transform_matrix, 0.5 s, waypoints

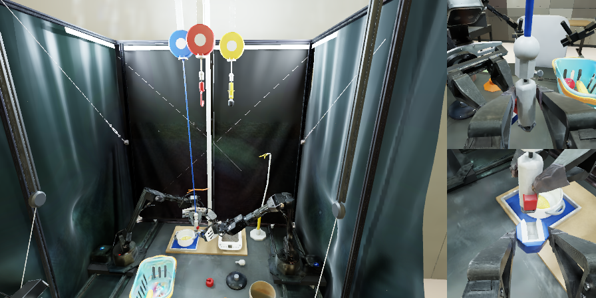R 74 23 188, 44 79 -43, 86 -50 -3, 36. L 96 61 237, -97 -26 -2, -26 96 4, 21. Camera -999 -168 1026, 96 6 -28, 6 -100 1
right matrix: 0.241 0.864 0.441 0.074 0.359 -0.502 0.787 0.023 0.902 -0.031 -0.431 0.188; gripper: 0.036
left matrix: -0.006 -0.261 -0.965 0.096 -0.043 0.964 -0.261 0.061 0.999 0.040 -0.017 0.237; gripper: 0.021

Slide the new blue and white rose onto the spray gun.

right matrix: 0.245 0.873 0.421 0.075 0.358 -0.485 0.798 0.027 0.901 -0.045 -0.431 0.187; gripper: 0.000
left matrix: -0.006 -0.260 -0.966 0.096 -0.043 0.965 -0.260 0.061 0.999 0.040 -0.017 0.237; gripper: 0.000
